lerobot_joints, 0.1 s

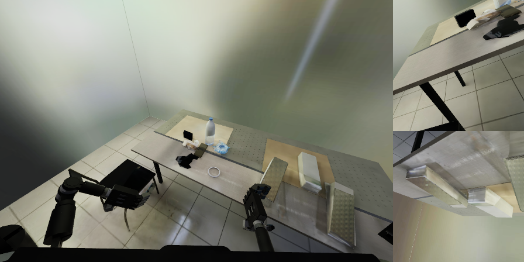R joints 79 -76 -123 -83 99 -58 -158, 326 -378 154, -17 -94 -31, -89 28 -35, 114, tips -112 -40 144, -161 -173 131, -137 -196 130, -109 -214 123. L joints -76 -67 -141 87 -69 -111 -2, 471 400 117, 90 27 -34, 28 -96 -2, 114, tips -111 42 144, -161 174 130, -136 197 129, -109 215 121. Torso joints 164. Base. Camera 38 0 904, 79 1 -61, 1 -100 1
{"right_j1.pos": 79.0, "right_j2.pos": -76.2, "right_j3.pos": -122.9, "right_j4.pos": -83.4, "right_j5.pos": 99.2, "right_j6.pos": -57.6, "right_j7.pos": -158.2, "right_grip.pos": 100, "right_thumb_x.pos": -111.5, "right_thumb_y.pos": -40.3, "right_thumb_z.pos": 144.2, "right_index_x.pos": -161.3, "right_index_y.pos": -173.3, "right_index_z.pos": 130.8, "right_middle_x.pos": -136.7, "right_middle_y.pos": -196.2, "right_middle_z.pos": 130.2, "right_ring_x.pos": -109.4, "right_ring_y.pos": -214.2, "right_ring_z.pos": 122.6, "left_j1.pos": -75.5, "left_j2.pos": -67.2, "left_j3.pos": -140.6, "left_j4.pos": 87.2, "left_j5.pos": -68.7, "left_j6.pos": -110.8, "left_j7.pos": -2.1, "left_grip.pos": 100, "left_thumb_x.pos": -111.1, "left_thumb_y.pos": 41.5, "left_thumb_z.pos": 144.0, "left_index_x.pos": -160.8, "left_index_y.pos": 174.2, "left_index_z.pos": 130.1, "left_middle_x.pos": -136.1, "left_middle_y.pos": 196.8, "left_middle_z.pos": 129.2, "left_ring_x.pos": -109.3, "left_ring_y.pos": 215.4, "left_ring_z.pos": 121.1, "t1.pos": 164.3, "forward.pos": 0.0, "left.pos": 0.0, "turn_left.pos": 0.0}

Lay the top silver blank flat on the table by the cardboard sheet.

{"right_j1.pos": 79.0, "right_j2.pos": -76.2, "right_j3.pos": -122.9, "right_j4.pos": -83.4, "right_j5.pos": 99.2, "right_j6.pos": -57.6, "right_j7.pos": -158.2, "right_grip.pos": 100, "right_thumb_x.pos": -111.7, "right_thumb_y.pos": -40.4, "right_thumb_z.pos": 144.1, "right_index_x.pos": -160.9, "right_index_y.pos": -172.9, "right_index_z.pos": 131.0, "right_middle_x.pos": -136.9, "right_middle_y.pos": -196.4, "right_middle_z.pos": 130.1, "right_ring_x.pos": -109.0, "right_ring_y.pos": -213.7, "right_ring_z.pos": 122.8, "left_j1.pos": -75.5, "left_j2.pos": -67.2, "left_j3.pos": -140.6, "left_j4.pos": 87.2, "left_j5.pos": -68.7, "left_j6.pos": -110.8, "left_j7.pos": -2.1, "left_grip.pos": 100, "left_thumb_x.pos": -111.5, "left_thumb_y.pos": 41.4, "left_thumb_z.pos": 144.0, "left_index_x.pos": -160.7, "left_index_y.pos": 174.2, "left_index_z.pos": 130.1, "left_middle_x.pos": -135.4, "left_middle_y.pos": 196.0, "left_middle_z.pos": 129.6, "left_ring_x.pos": -109.3, "left_ring_y.pos": 215.4, "left_ring_z.pos": 121.2, "t1.pos": 164.3, "forward.pos": 8.6, "left.pos": 5.3, "turn_left.pos": 0.8}
